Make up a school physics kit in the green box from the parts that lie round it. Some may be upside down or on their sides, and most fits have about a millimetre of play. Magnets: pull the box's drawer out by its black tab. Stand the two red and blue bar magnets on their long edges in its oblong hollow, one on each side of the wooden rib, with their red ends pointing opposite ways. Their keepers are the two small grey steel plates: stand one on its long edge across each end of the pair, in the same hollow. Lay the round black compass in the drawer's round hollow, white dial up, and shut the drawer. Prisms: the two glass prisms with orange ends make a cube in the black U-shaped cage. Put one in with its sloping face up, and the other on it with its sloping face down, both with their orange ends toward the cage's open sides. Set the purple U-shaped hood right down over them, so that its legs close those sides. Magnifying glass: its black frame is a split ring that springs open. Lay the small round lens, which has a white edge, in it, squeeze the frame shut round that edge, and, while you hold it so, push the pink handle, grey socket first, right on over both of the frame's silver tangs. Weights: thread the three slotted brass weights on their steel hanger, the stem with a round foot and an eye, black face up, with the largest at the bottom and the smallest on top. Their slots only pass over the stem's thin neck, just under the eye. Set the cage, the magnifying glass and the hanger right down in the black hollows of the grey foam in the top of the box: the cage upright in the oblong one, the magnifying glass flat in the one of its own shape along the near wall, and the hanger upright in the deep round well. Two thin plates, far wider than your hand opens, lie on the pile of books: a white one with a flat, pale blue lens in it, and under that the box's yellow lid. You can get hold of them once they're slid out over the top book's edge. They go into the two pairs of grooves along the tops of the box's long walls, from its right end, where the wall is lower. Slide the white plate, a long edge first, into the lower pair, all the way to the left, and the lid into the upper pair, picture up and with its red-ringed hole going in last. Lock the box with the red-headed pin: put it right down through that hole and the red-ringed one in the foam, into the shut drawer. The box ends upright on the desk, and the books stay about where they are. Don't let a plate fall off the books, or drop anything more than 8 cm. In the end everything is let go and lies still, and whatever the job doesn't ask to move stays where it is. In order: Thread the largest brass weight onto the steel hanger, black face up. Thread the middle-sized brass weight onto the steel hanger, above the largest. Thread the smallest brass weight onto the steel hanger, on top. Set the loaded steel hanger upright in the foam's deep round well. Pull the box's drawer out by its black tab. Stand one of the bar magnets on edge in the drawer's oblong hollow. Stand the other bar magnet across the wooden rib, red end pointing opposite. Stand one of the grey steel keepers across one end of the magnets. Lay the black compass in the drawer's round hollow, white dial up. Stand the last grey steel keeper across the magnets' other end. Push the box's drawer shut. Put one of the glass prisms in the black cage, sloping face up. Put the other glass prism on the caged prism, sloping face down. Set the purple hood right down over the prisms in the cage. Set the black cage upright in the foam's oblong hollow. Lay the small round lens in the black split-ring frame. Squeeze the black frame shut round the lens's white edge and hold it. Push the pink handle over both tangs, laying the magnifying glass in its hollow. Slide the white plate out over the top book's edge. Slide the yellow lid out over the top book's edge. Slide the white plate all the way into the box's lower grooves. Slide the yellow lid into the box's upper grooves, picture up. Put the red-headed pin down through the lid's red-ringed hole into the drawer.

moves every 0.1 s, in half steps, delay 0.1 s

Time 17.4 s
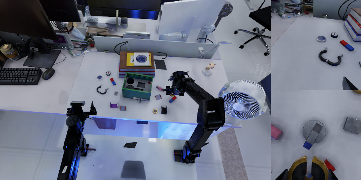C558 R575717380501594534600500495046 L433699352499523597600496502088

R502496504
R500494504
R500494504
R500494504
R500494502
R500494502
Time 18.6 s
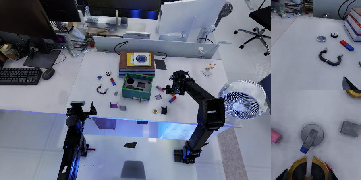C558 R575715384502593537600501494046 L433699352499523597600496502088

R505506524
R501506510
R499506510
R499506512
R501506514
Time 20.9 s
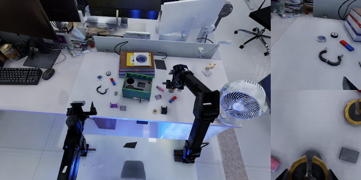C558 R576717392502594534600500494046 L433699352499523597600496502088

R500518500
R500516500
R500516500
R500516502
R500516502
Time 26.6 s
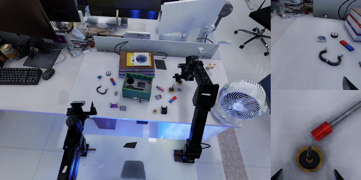C558 R595721409498597526600500509057 L433699352499523597600496502088

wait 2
R500510502500498502500
R500520504
R502524502
R500522500
R500518502
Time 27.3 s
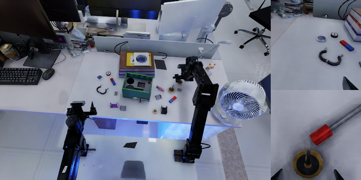C558 R596724410497596527599501510057 L433699352499523597600496502088

R498518502
R498520502
R498518502
R498514500
R498508498
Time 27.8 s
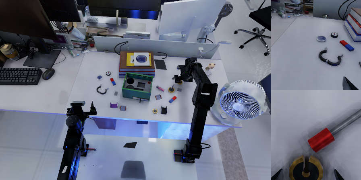C558 R596727411497596527599501510057 L433699352499523597600496502088

R498504498
hold
R498504498
R498504498498498500489
R500502500500498500489
R500500500500498500493
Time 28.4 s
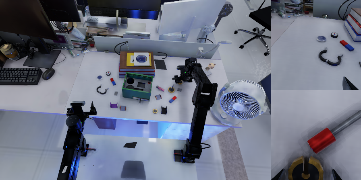C558 R596728411497596526599501511048 L433699352499523597600496502088

hold
hold
hold
hold
R500500500500500500484
R500500500500500500484
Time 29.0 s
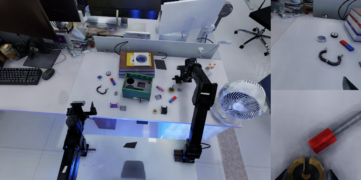C558 R596728411496596526599501511039 L433699352499523597600496502088

R500500500500500500491
R500500500500500500492
R500500500500500500492
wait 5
R498472494
R497444488
R490436466
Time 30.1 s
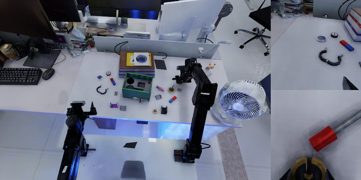C558 R595726409496597524599501511039 L433699352499523597600496502088

R483438451
R483458451
R481470451
R481470445
R483470451
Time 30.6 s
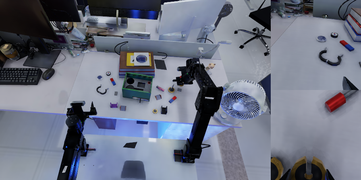C558 R592716397496597524599501512039 L433699352499523597600496502088

R478472453
R471478447
R471482449502500500490
R470490460
R470500463
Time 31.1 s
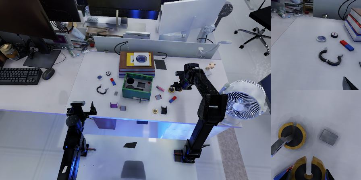C558 R584712383495597525599502514039 L433699352499523597600496502088

R470504467
R477502479
R486506497
R490510509
R493512510
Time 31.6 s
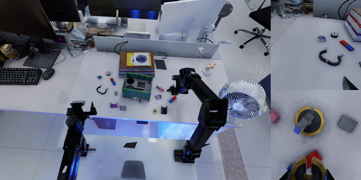C558 R579713378494597525599502514039 L433699352499523597600496502088

R492514508
R494514508
R493512510
R496508506
R504502506
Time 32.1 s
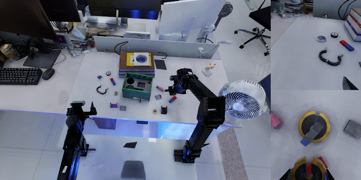C558 R576716380495597526599502514039 L433699352499523597600496502088

R510500503500506498490
R508500504
R508500504
R506500504
R506500502
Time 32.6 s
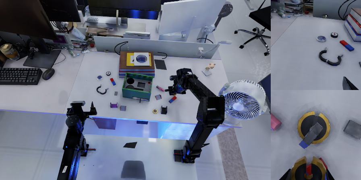C558 R577717380495597525599502512039 L433699352499523597600496502088

R504498502
R504498502
R504498502
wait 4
R497500514
R493500528
R494500532
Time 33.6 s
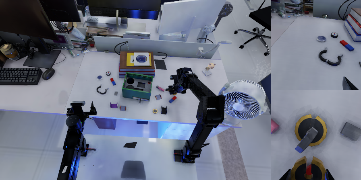C558 R577716383496596526599501511039 L433699352499523597600496502088

R495502526
R497502514
R497502512
R497500514
R495500516
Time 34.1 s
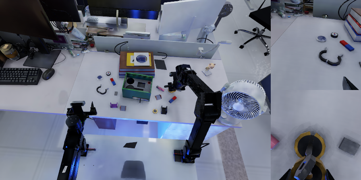C558 R577716387496597526599501511039 L433699352499523597600496502088

R497502514
R497502514
R497502512
R497500510
R496500506
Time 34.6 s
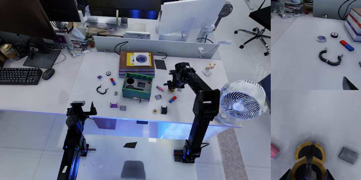C558 R576716392496597526599501511039 L433699352499523597600496502088

hold
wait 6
R500506500
R500512500
R500514500
R500516500
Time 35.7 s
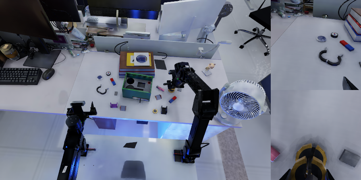C558 R576717392496597525599501511039 L433699352499523597600496502088

R500518502
R498516500
R498516500
R498516500
R498518500
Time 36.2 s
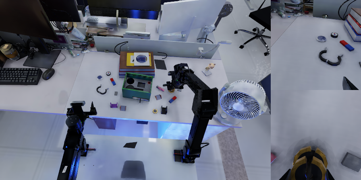C558 R576721392496597525599501511039 L433699352499523597600496502088

R500516500
R498516500
R498516500
R498510500
R500506500
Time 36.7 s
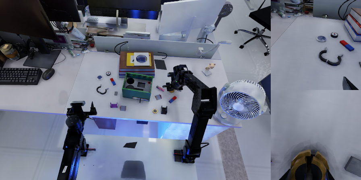C558 R576724392496597526599501511039 L433699352499523597600496502088

R500504500
hold
hold
hold
hold
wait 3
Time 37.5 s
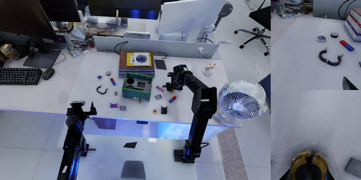C558 R576724392496596526599501511039 L433699352499523597600496502088

R500502498500500500514
R500502498500500500513
R500502498500500500509
R502502496
R504502496
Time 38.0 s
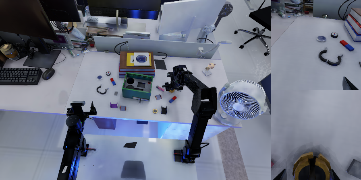C558 R575724393496596527599501512050 L433699352499523597600496502088

R504502496
R503470490
R503436482
R490408466500504498500
R478394461504506500500
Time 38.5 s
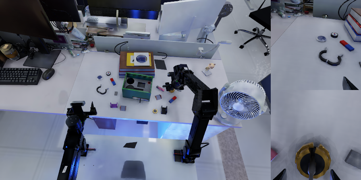C558 R575719390496597525599501511050 L433699352499523597600496502088

R461408444502510500500
R455420434502514500500
R454446432502514500500
R459470436502516500500
R465484444502514498500
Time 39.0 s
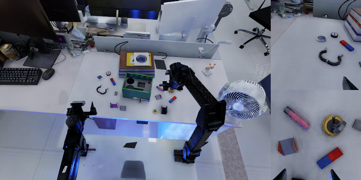C558 R565701377497596529600501505050 L433699352499523597600496502088

R463494446504514498500
R461502444506516500500
R461506450506516500500
R464516456508514500500
R466526458508514500500
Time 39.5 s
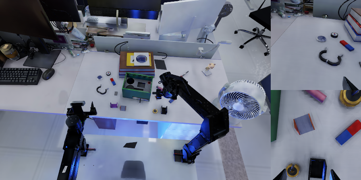C558 R555703363501596530600500496050 L433699352499523597600496502088

R468528462506514500500
R472534469508512502500
R477536475508512502500
R481534481506510500500
R483524489506508500500
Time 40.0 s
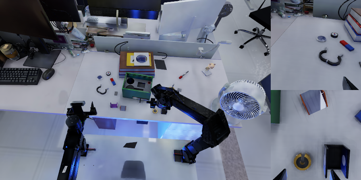C558 R547713352503595532599501489050 L433699352499523597600496502088

R490522493506506500500
R492518494506506500500
R494514496504506498500
R496510496
R498508496
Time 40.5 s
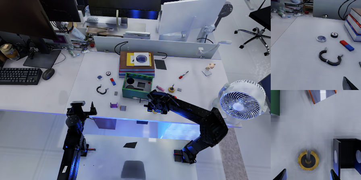C558 R544718350504594533599501486050 L433699352499523597600496502088

R498508498
R498508498
R498508498504504498500
hold
hold
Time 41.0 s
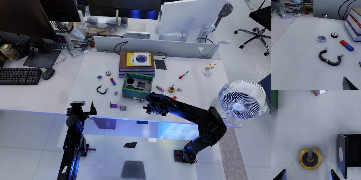C558 R543721348504594533599501485050 L433699352499523597600496502088

R502496504
R502496504
R502496502
hold
hold
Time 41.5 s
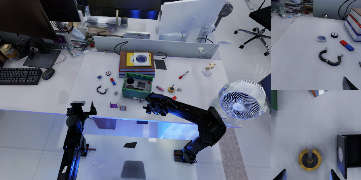C558 R543721349505594534599500484050 L433699352499523597600496502088

hold
R500510504
R502518508
R503522510
R502518506
R500516504
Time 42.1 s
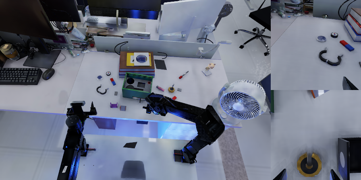C558 R543724350506594534599500483050 L433699352499523597600496502088

R500518504
R502518506
R502518506
R500512504
R500508500
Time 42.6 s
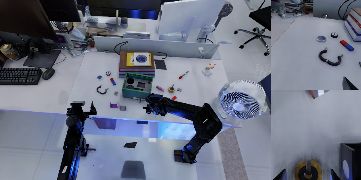C558 R544727351506594534599500483050 L433699352499523597600496502088

R500504500
hold
hold
R500504498500498500489
R500504498500498502489
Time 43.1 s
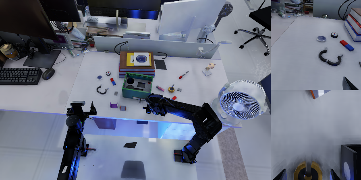C558 R544727351506594535599500483048 L433699352499523597600496502088

R500502500500500502494
hold
hold
hold
R500500498498500500483
R498500498498500500483
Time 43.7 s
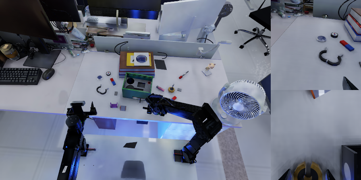C558 R544728351505594535599501484036 L433699352499523597600496502088

R498500498500500500491
R500500498500500500492
R500500498500500500492
R500500498500500500492
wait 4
R506468506
R513434513500504500490
R528432537502514500490
R543454552502520498490
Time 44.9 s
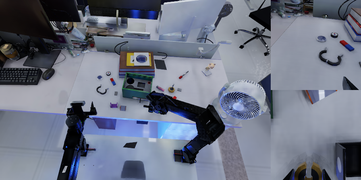C558 R545719354505594535598502480032 L433699352499523597600496502088

R551470553500522496490
R551478555500522498490
R551482559500522498490
R553486559500522498490
R532490538502514498490
